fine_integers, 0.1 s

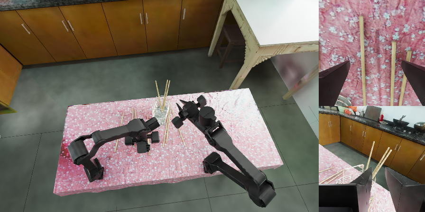R 262 -145 292, 82 51 -24, 56 -80 23, 20. L 153 51 46, 1 -3 -100, -2 100 -3, 81. Camera -123 -29 989, 47 -2 -88, -6 -100 -1
26203,-14477,29163,-21500,-9018,-18017,1970,15341,5059,4570,-363,31344,-468,8104

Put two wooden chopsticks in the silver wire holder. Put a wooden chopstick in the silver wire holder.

26203,-14477,29163,-21511,-9025,-18001,2140,14785,5415,3747,505,31488,-21,8089
